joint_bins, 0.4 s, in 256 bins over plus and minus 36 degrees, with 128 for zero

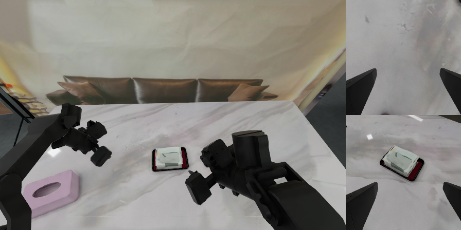R joints 12 78 64 -33 -16 -17, 358 -98 206, 59 41 -70, 57 -82 0, 85. L joints 13 125 111 -63 14 49, 474 284 102, 27 -20 -94, -61 -79 -1, 85. Camera 157 -10 617, 71 0 -70, -1 -100 -1

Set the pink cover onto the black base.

128 128 128 128 128 128 255 202 90 76 148 111 70 252
